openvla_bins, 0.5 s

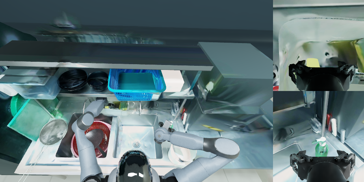R 284 313 1079, 39 7 92, 82 43 -38, 102. L -317 182 1400, 3 33 94, 100 6 -5, 103. Camera 1516, 3 -67 -74

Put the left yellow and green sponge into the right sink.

124 119 112 123 119 125 255 127 138 132 119 127 129 173
